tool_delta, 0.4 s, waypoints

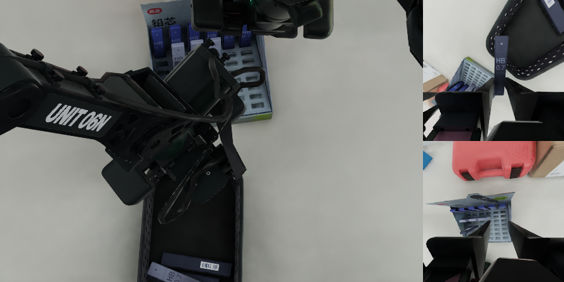R 61 691 480, -16 92 37, 99 15 6, 32. L -27 717 306, 17 94 30, -76 32 -57, 17. Camera 838, 1 92 40, 100 -1 0

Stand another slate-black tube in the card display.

R469491470517495529501 L485491500516496468483
